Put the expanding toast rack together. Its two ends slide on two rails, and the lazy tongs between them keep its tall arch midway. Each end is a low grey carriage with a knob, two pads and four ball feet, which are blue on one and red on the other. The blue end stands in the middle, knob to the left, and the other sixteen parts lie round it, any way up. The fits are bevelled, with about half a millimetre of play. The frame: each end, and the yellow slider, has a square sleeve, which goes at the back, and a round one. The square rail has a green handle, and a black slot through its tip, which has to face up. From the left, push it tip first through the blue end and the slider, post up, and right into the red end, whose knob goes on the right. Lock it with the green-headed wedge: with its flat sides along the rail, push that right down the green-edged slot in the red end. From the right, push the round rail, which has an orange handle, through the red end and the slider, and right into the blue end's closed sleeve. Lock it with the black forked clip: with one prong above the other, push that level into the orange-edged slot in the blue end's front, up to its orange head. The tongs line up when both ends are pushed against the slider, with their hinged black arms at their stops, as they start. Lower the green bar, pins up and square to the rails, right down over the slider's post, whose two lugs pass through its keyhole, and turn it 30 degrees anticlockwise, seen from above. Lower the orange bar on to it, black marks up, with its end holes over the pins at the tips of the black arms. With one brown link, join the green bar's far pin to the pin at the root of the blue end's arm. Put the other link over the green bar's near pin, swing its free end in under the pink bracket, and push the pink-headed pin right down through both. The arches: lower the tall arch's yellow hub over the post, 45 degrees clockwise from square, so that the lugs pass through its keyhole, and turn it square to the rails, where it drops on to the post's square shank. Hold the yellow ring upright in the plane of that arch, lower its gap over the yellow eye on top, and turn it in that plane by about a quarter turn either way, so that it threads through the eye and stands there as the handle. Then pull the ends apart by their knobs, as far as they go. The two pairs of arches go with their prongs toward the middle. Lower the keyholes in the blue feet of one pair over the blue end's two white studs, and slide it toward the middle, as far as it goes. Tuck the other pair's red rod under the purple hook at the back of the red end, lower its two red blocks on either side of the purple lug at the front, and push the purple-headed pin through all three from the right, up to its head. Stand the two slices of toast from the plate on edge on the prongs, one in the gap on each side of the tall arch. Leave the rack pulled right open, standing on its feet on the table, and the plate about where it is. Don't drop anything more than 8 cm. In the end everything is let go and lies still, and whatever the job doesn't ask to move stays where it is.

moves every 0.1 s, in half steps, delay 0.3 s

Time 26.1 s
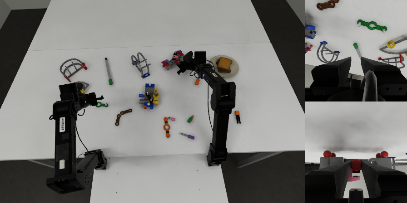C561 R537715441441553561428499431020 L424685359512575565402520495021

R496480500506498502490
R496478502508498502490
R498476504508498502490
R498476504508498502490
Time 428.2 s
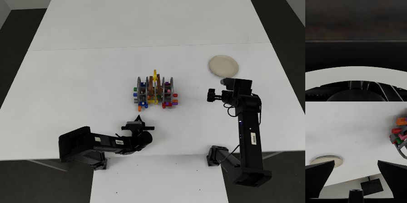C561 R576688364481575563402478498085 L478718350501525597400501501000

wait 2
L507476512496500504500
L513452527494498506500
L511442531490500506500
L503446526488500509500
L493446522488502509500
L485446519488502509500
L473450521486500509500
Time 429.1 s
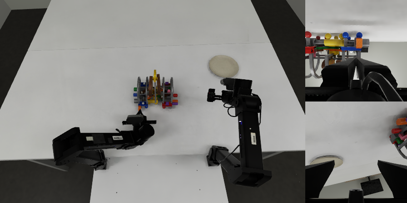C561 R576688364481575563402478498085 L479705356499530596400500499000

L467454522482500509500
L455464522480502509500
L449472522478502509500
L443482523474502509500
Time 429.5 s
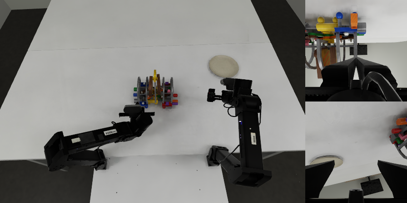C561 R576688364481575563402478498085 L473694361496537593400497497000

L441488523474502507500
L439500519474502503500
L439504519474504501500
L437506513474504499500
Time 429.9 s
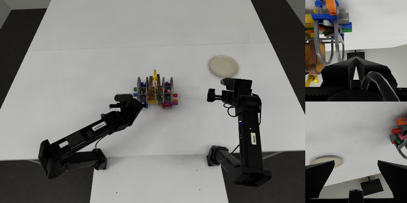C561 R576688364481575563402478498085 L463690365493549587400493495000

L438506505474504495500
L438504497476506491500
L440502493477506489500
L441496485481506485500
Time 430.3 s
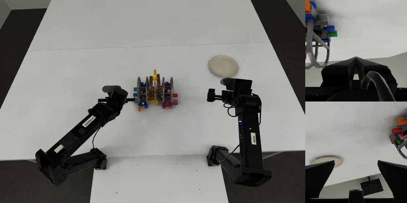C561 R576688364481575563402478498085 L449690368492562578400494494000

L443494479483506483500
L471494487488506489500
L479492485493508488500
L473490483495506486500
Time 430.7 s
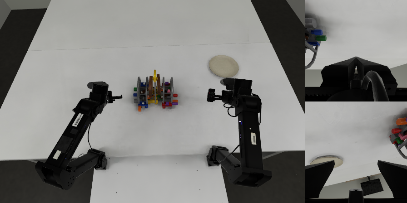C561 R576688364481575563402478498085 L435690366497573569400503494000

L471486481497504486500
L488490489498506490500
L492490490498506490500
L490488490500504490500
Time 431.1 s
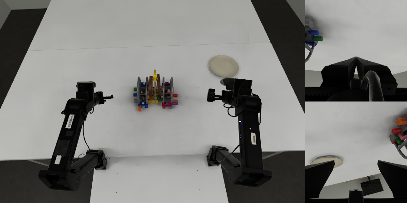C561 R576688364481575563402478498085 L428688363503575566401510493000

L490488490500504492500
L494488492502504492500
L496490494502504492500
L496488494502504492500
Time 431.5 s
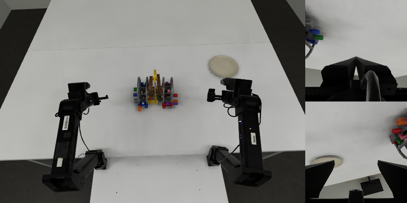C561 R576688364481575563402478498085 L426687361507576564401515493000

L496488494502504492500
L496490494502504494500
L500492498502504496500
L504494500
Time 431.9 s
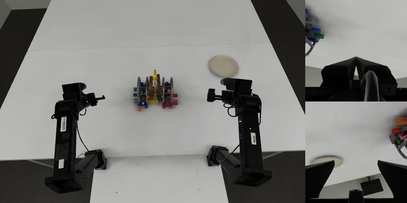C561 R576688364481575563402478498085 L423685359510576564402519493000

L506496502
L504496502
L504496502
L506496502
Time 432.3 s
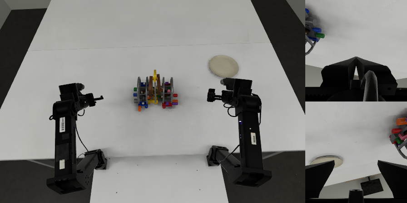C561 R576688364481575563402478498085 L423685358511576564402520493000

L504496502
L502496502
hold
hold
hold
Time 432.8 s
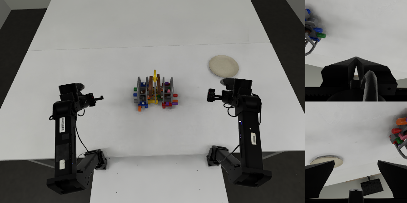C561 R576688364481575563402478498085 L424685358512575565402520494000

hold
L500500500500500500540
L500500500500500500540
L500500500500500500540
L500500500500500500540
L500500500500500500540
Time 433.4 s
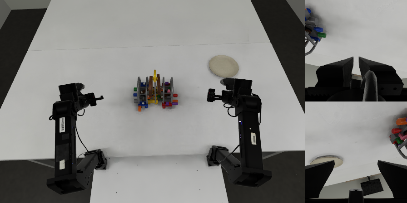C561 R576688364481575563402478498085 L424684359512575565402520495037

L500500500500500500528
L500500500500500500512
hold
hold
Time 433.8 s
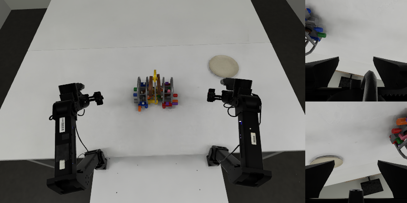C561 R576688364481575563402478498085 L424684359512575565402520495084

hold
hold
hold
hold
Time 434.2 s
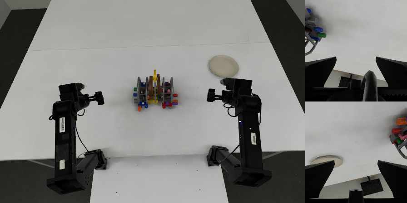C561 R576688364481575563402478498085 L424684359512575565402520495087

hold
hold
hold
hold
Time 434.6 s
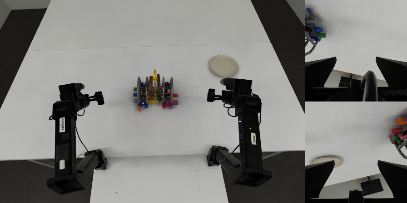C561 R576688364481575563402478498085 L424684359512575565402520495087

hold
hold
hold
hold
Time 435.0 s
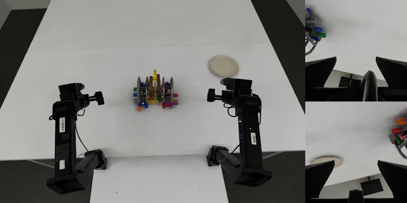C561 R576688364481575563402478498085 L424684359512575565402520495087

hold
hold
hold
hold
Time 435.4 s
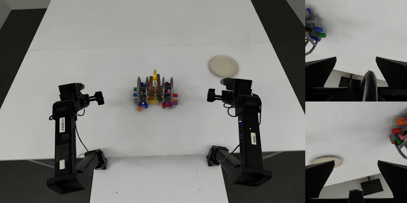C561 R576688364481575563402478498085 L424684359512575565402520495087

done
